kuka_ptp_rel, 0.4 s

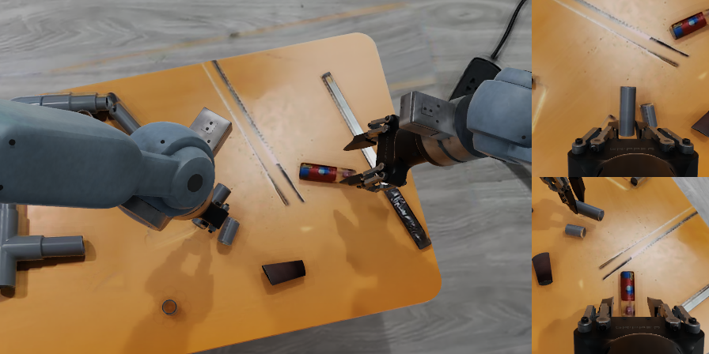R joints 15 45 -90 84 50 -9 -23, 445 -116 58, 10 52 -85, 99 -17 1, 47. L joints -31 -68 108 -96 -131 23 -32, 382 87 46, 7 -5 -100, -56 -83 1, 23. Camera 130 11 1084, 28 -1 -96, -4 -100 0

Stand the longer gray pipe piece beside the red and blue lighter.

R: PTP_REL {A1 -1.04, A2 -0.26, A3 1.22, A4 -1.72, A5 4.28, A6 1.20, A7 -2.83}
R: GRIP(48.1)
L: PTP_REL {A1 -2.13, A2 0.70, A3 0.03, A4 -1.81, A5 1.34, A6 2.10, A7 0.83}
L: GRIP(0.0)
